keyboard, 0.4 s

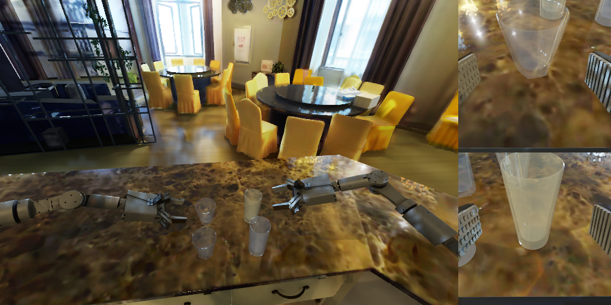R 170 511 488, -87 46 17, 19 -1 98, 79. L -160 555 465, 85 45 26, 30 0 -96, 78. Base. Camera 640, 1 54 84, 100 -1 0

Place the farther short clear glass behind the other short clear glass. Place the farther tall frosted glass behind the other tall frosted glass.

R> d10 r5 s2 z2 L> a11 r4 s2 z3
